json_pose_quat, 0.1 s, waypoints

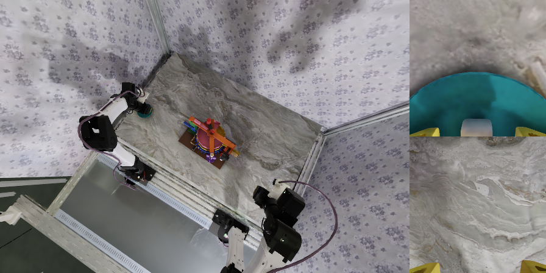R 223 -307 253, 38 1 -92, 3 -100 0, 43. L 321 481 19, 25 3 -97, 14 -99 0, 40. Camera 168 -44 942, 20 11 -97, 50 -87 0
{"right": {"position": [0.223, -0.307, 0.253], "rotation": [0.003, -0.980, -0.013, -0.196], "gripper": 0.043}, "left": {"position": [0.321, 0.481, 0.019], "rotation": [0.008, -0.989, -0.071, -0.126], "gripper": 0.040}}

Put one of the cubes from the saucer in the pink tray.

{"right": {"position": [0.222, -0.307, 0.252], "rotation": [0.001, -0.980, -0.012, -0.198], "gripper": 0.044}, "left": {"position": [0.324, 0.481, 0.017], "rotation": [0.005, -0.990, -0.063, -0.130]}}
